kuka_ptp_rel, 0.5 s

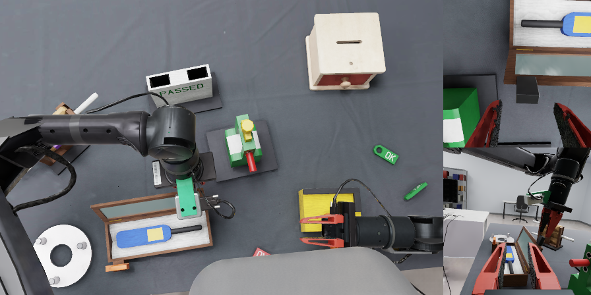R joints -14 113 -40 119 -21 0, 197 -94 210, 12 98 13, 98 -14 11, 27. L joints -37 154 -57 -4 89 81, 318 115 172, -16 0 -99, -4 100 0, 43. Camera 211 64 921, 22 -3 -98, -12 -99 0

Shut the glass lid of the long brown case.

L: PTP_REL {A1 2.77, A2 -0.02, A3 0.18, A4 2.93, A5 0.51, A6 -0.08}
L: GRIP(40.0)
